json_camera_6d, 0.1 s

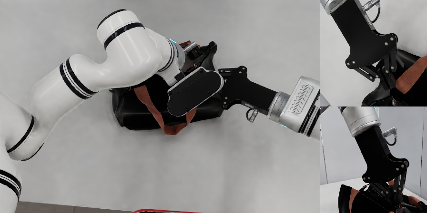R 98 -59 863, -85 -40 34, 49 -84 23, 4. L 57 -81 863, 31 0 95, -78 57 26, 2. Camera 1000, 0 -27 -96
{"right": {"position": [0.098, -0.059, 0.863], "rotation": [-0.190, -0.366, -0.911, 0.491, -0.839, 0.235], "gripper": 0.004}, "left": {"position": [0.057, -0.081, 0.863], "rotation": [0.540, 0.823, -0.177, -0.782, 0.568, 0.255], "gripper": 0.002}}

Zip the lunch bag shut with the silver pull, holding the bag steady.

{"right": {"position": [0.102, -0.050, 0.878], "rotation": [-0.223, -0.382, -0.897, 0.491, -0.839, 0.235], "gripper": 0.003}, "left": {"position": [0.057, -0.081, 0.863], "rotation": [0.541, 0.822, -0.177, -0.782, 0.569, 0.254], "gripper": 0.000}}
